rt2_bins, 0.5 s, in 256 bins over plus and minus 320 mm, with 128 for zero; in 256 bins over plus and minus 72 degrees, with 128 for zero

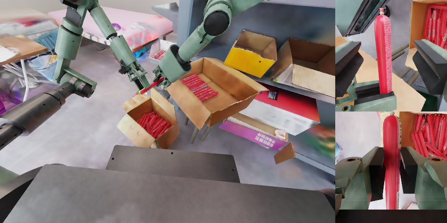R 541 89 540, 36 49 -79, -48 -63 -61, 14. L 496 145 545, -35 -51 -79, 48 63 -61, 52. Base. Head 5 52. Camera 108 5 876, 61 5 -79, 9 -100 0

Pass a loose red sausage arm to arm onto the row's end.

0 128 109 141 121 128 123 255 136 141 107 146 115 127 0 128 128 128 128 128
